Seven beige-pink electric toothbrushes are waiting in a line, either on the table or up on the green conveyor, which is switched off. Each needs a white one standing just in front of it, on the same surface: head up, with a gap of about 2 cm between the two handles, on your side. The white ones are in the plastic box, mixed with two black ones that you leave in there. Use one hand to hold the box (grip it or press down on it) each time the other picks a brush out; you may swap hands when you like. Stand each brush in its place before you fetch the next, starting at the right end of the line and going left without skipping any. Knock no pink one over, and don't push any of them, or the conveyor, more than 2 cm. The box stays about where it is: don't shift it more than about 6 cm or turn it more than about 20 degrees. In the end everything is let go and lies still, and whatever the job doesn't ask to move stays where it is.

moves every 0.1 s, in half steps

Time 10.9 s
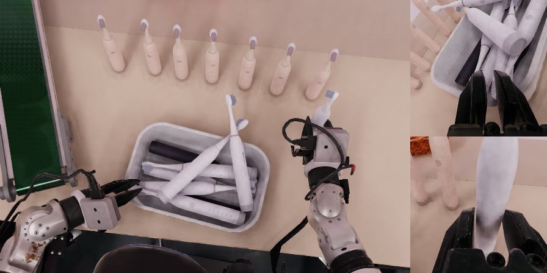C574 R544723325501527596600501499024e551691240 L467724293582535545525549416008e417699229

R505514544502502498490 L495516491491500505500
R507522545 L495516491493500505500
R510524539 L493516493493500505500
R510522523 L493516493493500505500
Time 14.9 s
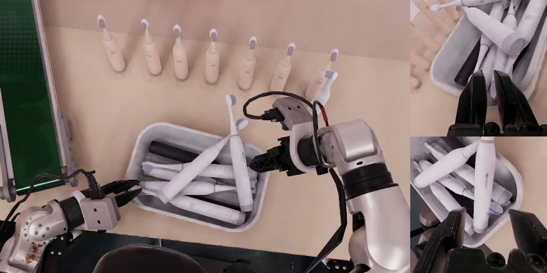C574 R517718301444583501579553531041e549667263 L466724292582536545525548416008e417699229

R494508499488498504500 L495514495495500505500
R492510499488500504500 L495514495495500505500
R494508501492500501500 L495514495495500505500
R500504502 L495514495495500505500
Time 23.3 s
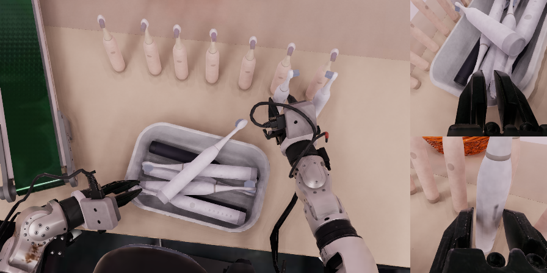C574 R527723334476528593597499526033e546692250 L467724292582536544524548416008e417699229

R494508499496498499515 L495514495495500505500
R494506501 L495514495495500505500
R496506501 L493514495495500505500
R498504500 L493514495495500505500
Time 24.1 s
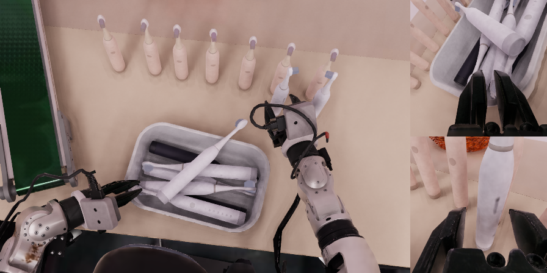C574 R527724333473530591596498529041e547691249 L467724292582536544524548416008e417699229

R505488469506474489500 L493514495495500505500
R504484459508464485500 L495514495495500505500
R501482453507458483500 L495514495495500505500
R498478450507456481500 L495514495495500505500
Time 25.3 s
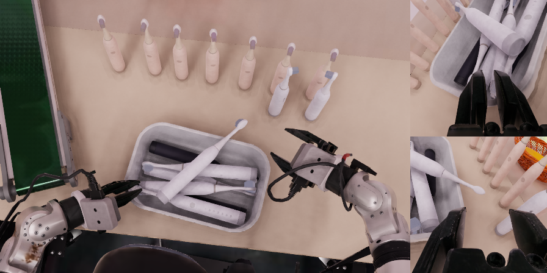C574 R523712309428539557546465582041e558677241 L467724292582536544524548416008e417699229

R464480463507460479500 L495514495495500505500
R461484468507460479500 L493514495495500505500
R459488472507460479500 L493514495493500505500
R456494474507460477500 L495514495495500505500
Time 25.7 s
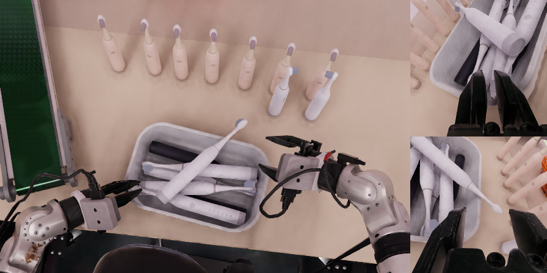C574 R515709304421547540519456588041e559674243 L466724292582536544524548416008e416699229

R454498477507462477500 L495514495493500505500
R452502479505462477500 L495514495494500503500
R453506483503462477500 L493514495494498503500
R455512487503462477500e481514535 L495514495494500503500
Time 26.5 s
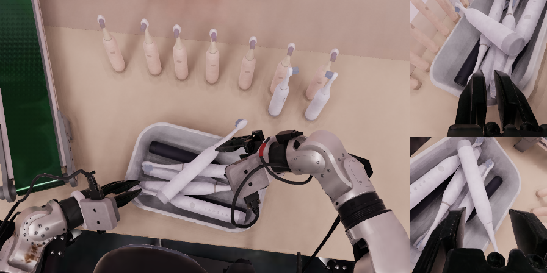C574 R498711299426567506464453580041e552675256 L466724292582536544524549416008e416698229

R490516500500480486500 L495514495493498505500
R488512502502480486500 L495514495493498505500
R486510502502480486500 L495514495494500503500
R494508501500488490500 L495514495494500503500
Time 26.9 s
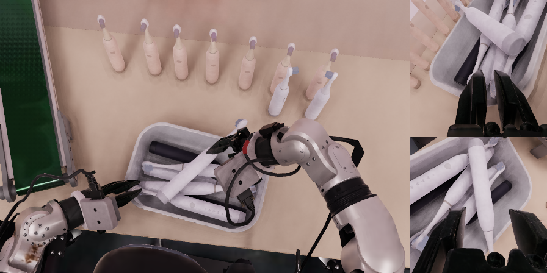C574 R496714299432573498450456575041e548675261 L466724292582536545524548416008e416698229

R496508501501488492500 L495514495494500503500
R492508501502484490500 L495514495495500505500
R490508502502480490500 L495514495495500505500
R494508501501484492500 L495514495495500505500
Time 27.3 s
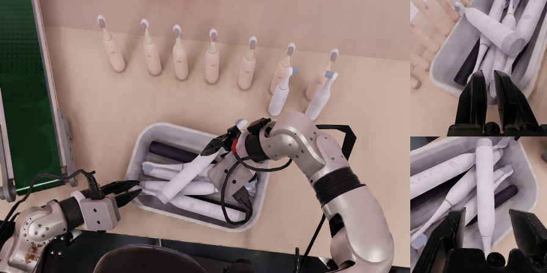C574 R494715299438578491440459568041e545675264 L466724292582536545524548416008e416698229

R498508502501490494500 L495514495495500505500
R500504502501496496500 L495514495495500505500
L495514495495500505500
R498498502 L495514495493500505500
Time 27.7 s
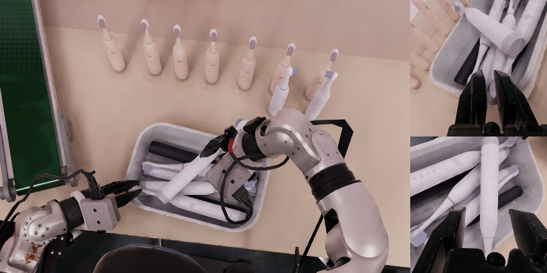C574 R494717298440579490436461566041e544675265 L466724292582536544524548416008e416698229

R498496502 L495514495495500505500
R498496502 L495514495494500503500
R498496502 L495514495494500503500
R498496502 L495514495494500503500
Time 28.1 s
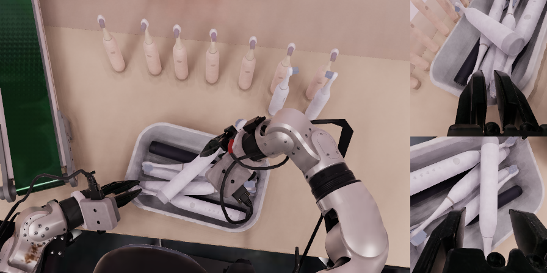C574 R494717299440580490436461566041e544675265 L466724292582536544524549416008e416698229

L495514495495500505500
L495514497495500505500
L495514497495500505500
L495514495492500503500
L495514495494500503500
L495514497494500503500
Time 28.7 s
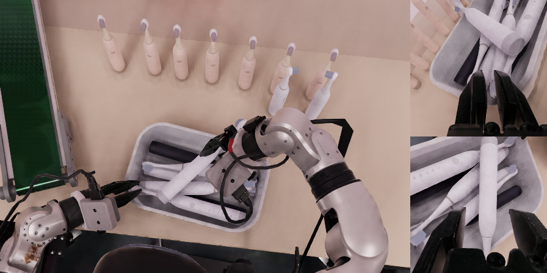C574 R494716299440579490436460566041e543676265 L466724292582536544524549416008e416698229

R497512507503498506493 L495514497495500505500
R494524513505498509493 L495514495493498505500
R493542519510498513495 L495514497493498505500
R495556523510498511500 L495514497493500505500
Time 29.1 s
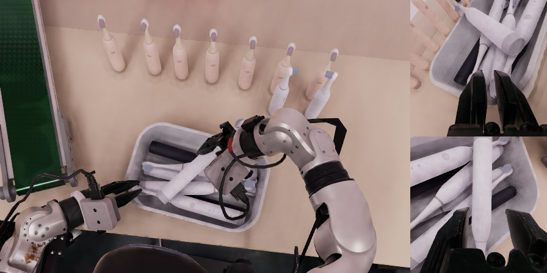C574 R491720301434575492439453564034e540678267 L466724292582536544524548416008e416698229

R497554519507498507500 L495514495495500505500
R500548516 L495514495495500505500
R505530509 L495514497494500503500
R507520503 L495514495494500503500
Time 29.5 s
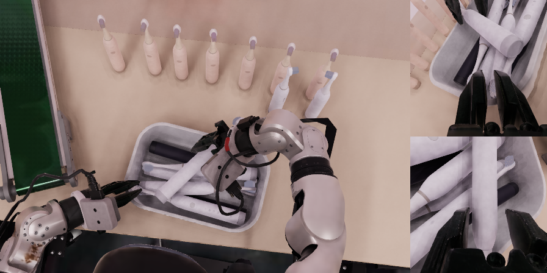C574 R490726304432573493440450563034e532681270 L466724292582536544524548416008e416698229

R510514498501500496465 L495514495494500503500
R506510497502498498465 L495514497495498505500
R503506495500498498476 L495514497495498505500
R503506495499498496476 L495514495495498505500
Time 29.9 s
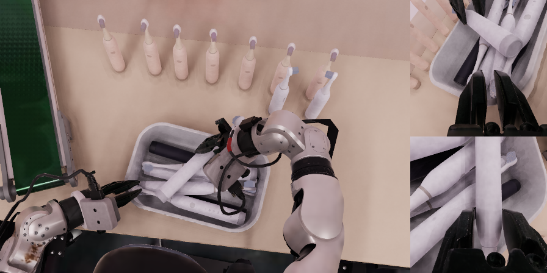C574 R490727305431573494441449563024e531681270 L466724292582536544524548416008e416698229

R503506495499498496476 L495514495495500505500
R504498497 L495514497494500503500
R504490497 L495514497494500503500
R505470505509496491490 L495514495494500503500
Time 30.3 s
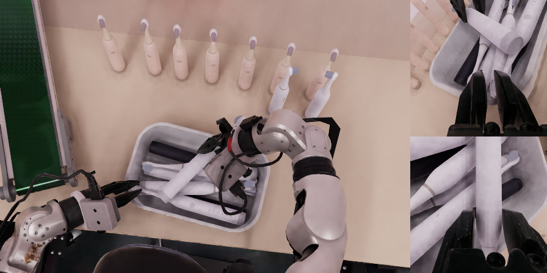C574 R491726305434574494439451562024e533680270 L466724292582536544524549416008e416698229

R502452514516496487490 L495514495492498503500
R499436522526492482490 L495514497492498503500
R494428527531490477490 L495514497492498503500
R501426534534490472490 L495514495493500505500
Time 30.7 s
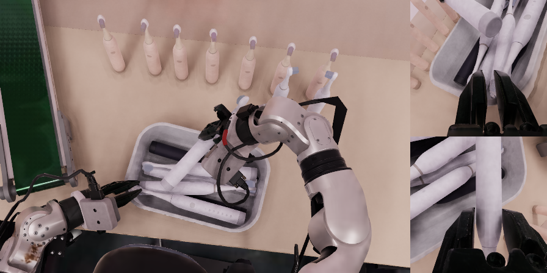C574 R492715309443582504431449551024e538673270 L466724292582536544524548416008e416698229

R504424538534492472490 L495514495495500505500
R507426543534492474490 L495514495494500503500
R511426547536494474490 L495514497494500503500
R516434548536494474490 L495514497494500503500
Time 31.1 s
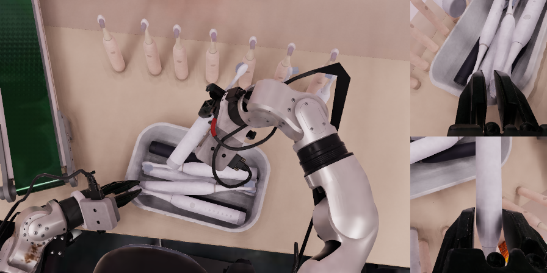C574 R493702317456588520420452536024e538665272 L466724292582536544524548416008e416698229

R520442548536496474490 L495514495495498505500
R525454545536496474490 L495514497495498505500
R529464542536496474490 L495514497495498505500
R532476538538496474490 L495516497495500505500
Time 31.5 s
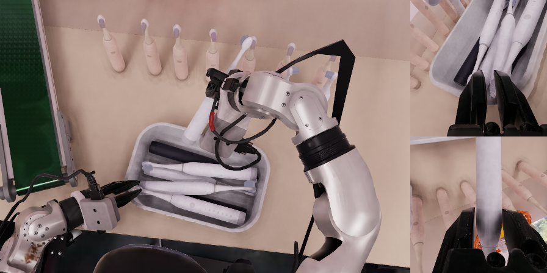C574 R497695324469588537412459523024e537660272 L466724292582536544524548416008e416698229

R531486530538496472490 L495514495495500505500
R532500523540496472490 L495514495495500505500
R533514519538496472490 L495514497494500503500
R532524513540496472490 L495514497494500503500
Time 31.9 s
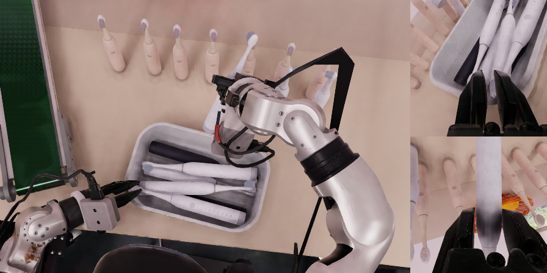C574 R503697327481582554406470513024e542661269 L466724292582536544524548416008e416698229

R530526510540496472490 L495514495494500503500
R527532506542498471490 L495514497493498505500
R525534504542498473490 L495514497493498505500
R515516506532498483490 L495516497493498505500
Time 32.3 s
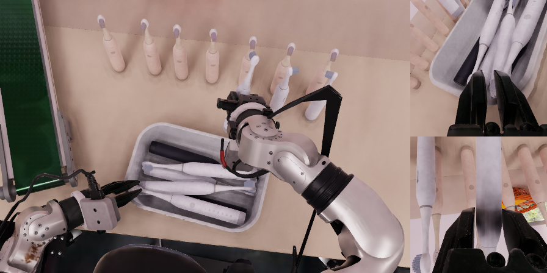C574 R508706326492572569402484506024e546667265 L466724292582537544524548416008e416698229

R511510506530498483490 L495514495494500503500
R511512504528498484490 L495514495494500503500
R512520502528500482490 L495514495494500503500
R507504505521500489490e501526492 L495514497494500503500
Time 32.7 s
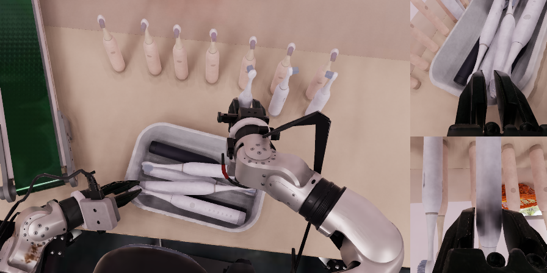C574 R509710326497564577400492503024e547672263 L466724292582536544524548416008e416698229

R505500507519500491490 L495514497495500505500
R503500506517500491490 L495514495495500505500
R503500506517500491490 L495514497495498505500
R503504504515500492490 L495514497493498505500
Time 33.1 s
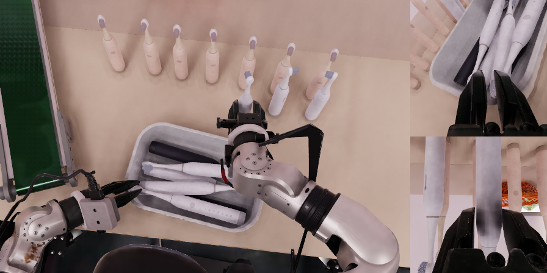C574 R510713326500559581400497502024e547675262 L466724292582536544524548416008e416698229

R503504504513498494490 L495514495493498505500
R501502504512498496490 L495514495495500505500
R501504504510500496490 L495514495495500505500
R501500504508500499490 L495514495494500503500
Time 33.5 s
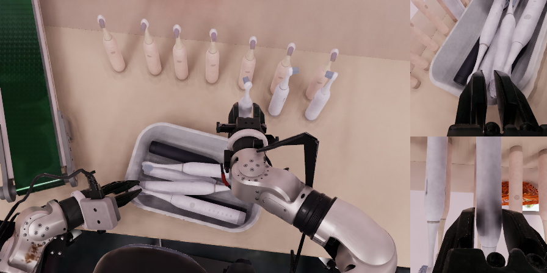C574 R510715326500556583400499501024e547677261 L466724292582537544524548416008e416698229

R501496504 L495514495
R503492504 L495514495
R505494503 L495514497495500505500
R503494504 L495514497495500505500
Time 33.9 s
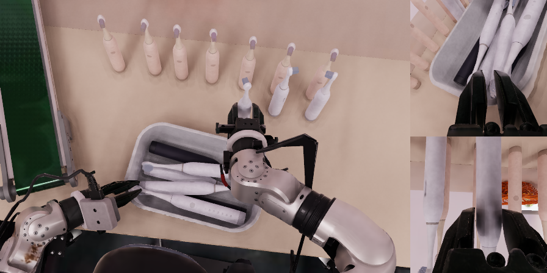C574 R510715326501555584400499501024e547678261 L466724292582536544524548416008e416698229

R503494504 L495514497495500505500
R503494504 L495514497495500505500
R500496502 L495514495495500505500
R500496502 L495514495495500505500
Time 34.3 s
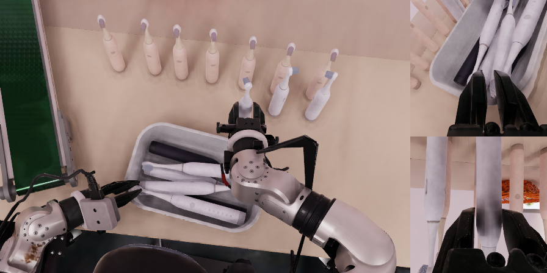C574 R510715326501554584400500501024e547678261 L466724292582536544524548416008e416698229

L495514497495500505500
L495514497495500505500
L495514495495500505500
L495514495495500505500
L495514497495500505500
R499502506 L495514497495500505500
R500504514498502502490 L495514495495500505500
R501508532 L495514495495500505500
R503512546499504504490 L495514497495500505500
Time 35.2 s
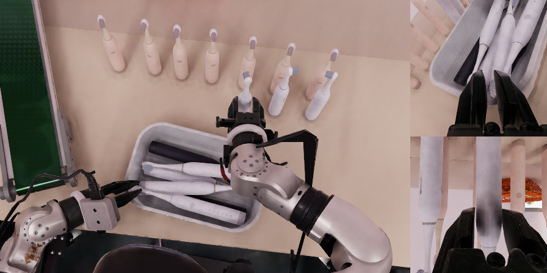C574 R510715330501553585400498502024e545678263 L466724292582536544524548416008e416698229

R503518546 L495514497495500505500
R506522542 L495514497495500505500
R506520527 L495514495495500505500
R506518515 L495514495495500505500
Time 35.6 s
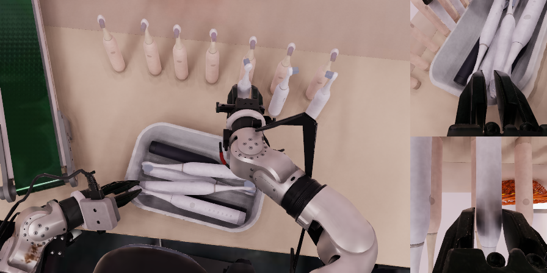C574 R510718336501554584400496503024e541679265 L466724292582536544524548416008e416698229

R505514505 L495498495495500505500
R500512502 L495482495495500505500
R500510500500500500519 L498482500492500501500
R500508500498500500519 L502480510495502497500
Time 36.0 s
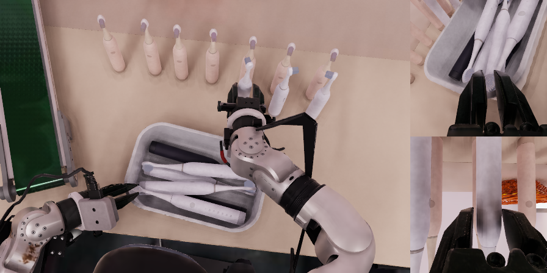C574 R510719336501553585400496504033e541680265 L465725291581542541522543413008e415697229

R500506488495498505515 L511480517493506491500
R501502478493498509500 L516478524490508489500
R498496458485494523500 L522480527488510488500
R494490446481490533500 L526484526486510488500
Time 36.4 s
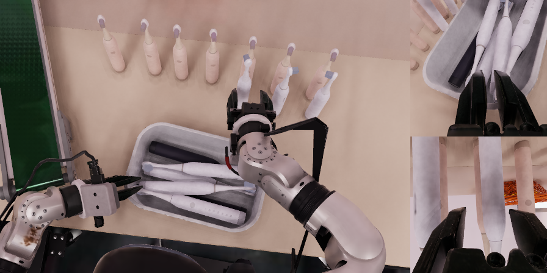C574 R512718332496556583401489503041e545679262 L467723294584543533519535408008e415698235

R492482436478488540500 L535488527486512490500
R484478434478488542500 L540490526487512492500
R484474436478488544496 L546492523487512496500
R487474439476488544500 L550494521487510496500
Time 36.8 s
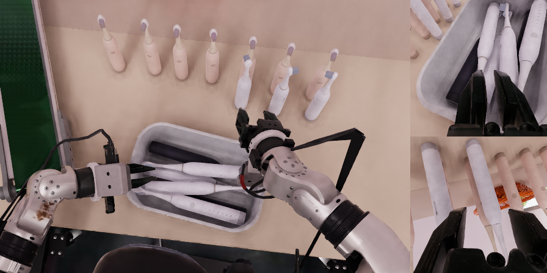C574 R513714322479563575406467500039e554674254 L474724298587544523513525404008e417700245

R489476445476490544492 L556494520488510498500
R492480449476490544493 L559494517488512500500
R495486454477492546490 L563492513490512502507
R500490458477492546493 L562492511490512504507
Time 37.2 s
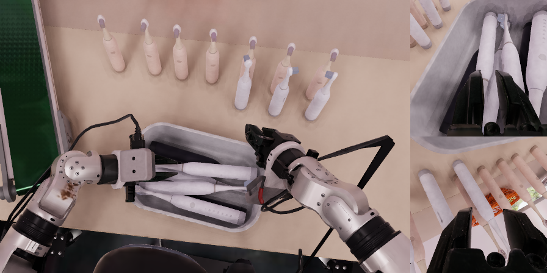C574 R513710313459564565416445501027e558669247 L483724300587547512506515401013e422701253

R502500463477494546491 L560490507491510507507
R509506466476496544494 L560488507493510509500
R512516470478498544491 L556488506494510511506
R514520472479500546493 L553486504494510511505
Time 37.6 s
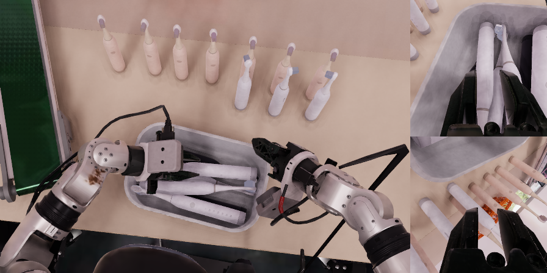C574 R514711307442558556432427506016e560668243 L493724300584554504500507400020e427701261

R514526474478500544491 L543490505494510513506
R512530474480500540494 L535490505496508513500
R509526478483502531500 L526488508499506508500
R507524483486502526500 L521488507501506508500
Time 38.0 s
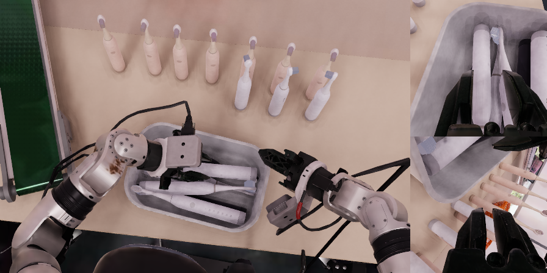C574 R516715304430550551449415513008e559671243 L497725300579562496495500400025e432700267

R506522485487502522500 L518488509503504506500
R508522485487502520500 L518486509503504506500
R508520487489502520500 L518484511505504505500
R506516489490502516500 L516482512506504501500
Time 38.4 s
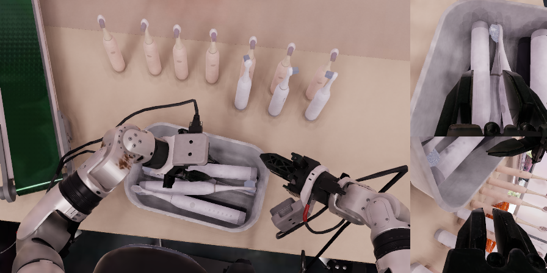C574 R516717303425543550459410516008e558674244 L498726299575566493494497400025e433698269

R504518487490500514500 L516484510506504501500
R504518487490500514500 L514484512506504501500
R504516489492502511500 L514482514506504501500
R505510493493502505500 L514482512508504499500
